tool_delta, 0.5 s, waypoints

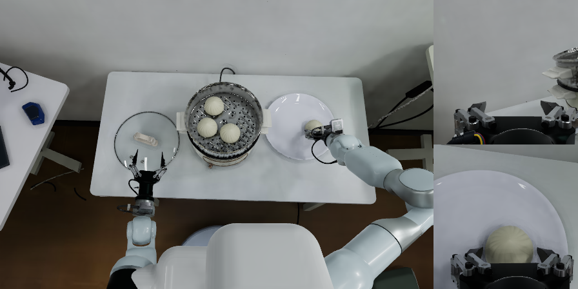R 420 1320 514, -9 82 57, 99 0 16, 90. L -256 1159 361, 2 7 100, 97 25 -4, 90. Camera 1345, -1 95 32, 100 1 0

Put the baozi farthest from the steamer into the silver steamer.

R500499504499500501479
